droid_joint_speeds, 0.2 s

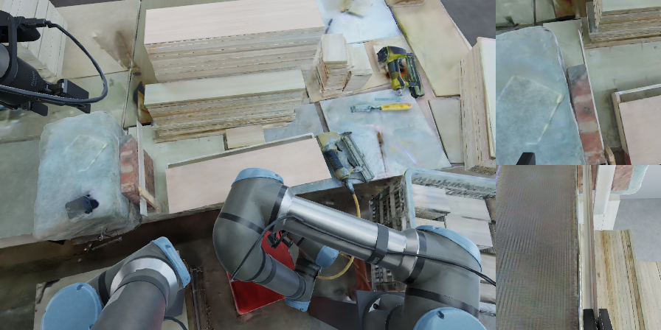R joints -19 -183 -120 123 70 -90, 359 29 101, 61 79 1, 0 -1 100, 4. L joints -54 -64 -115 -78 84 30, 387 418 500, 26 2 -96, 10 -99 0, 87. Camera 72 4 938, 42 5 -90, 6 -100 -3

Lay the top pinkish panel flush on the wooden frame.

[-0.01, -0.04, 0.05, -0.01, 0.02, 0.00, 0.97, 0.00, 0.00, 0.00, 0.00, 0.00, 0.00, 0.00]
